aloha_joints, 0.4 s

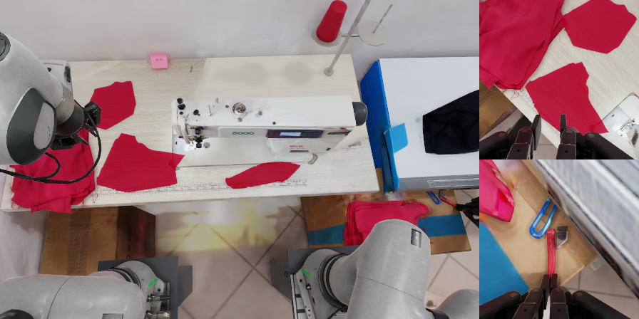R joints 64 -76 -135 -85 -34 125 -121, 188 -855 -103, 30 34 -89, 80 -61 4, 7. L joints -7 -32 13 -157 14 129 -49, 369 338 258, 7 8 -99, 71 -70 0, 26. Camera 79 2 926, 31 -5 -95, -6 -100 4
[-0.114, -0.559, 0.230, -2.740, 0.241, 2.253, -0.861, 0.29, 1.114, -1.324, -2.362, -1.482, -0.588, 2.176, -2.104, 0.08]

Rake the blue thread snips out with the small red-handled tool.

[-0.114, -0.559, 0.230, -2.740, 0.241, 2.253, -0.861, 0.30, 1.115, -1.326, -2.357, -1.472, -0.588, 2.168, -2.103, 0.00]
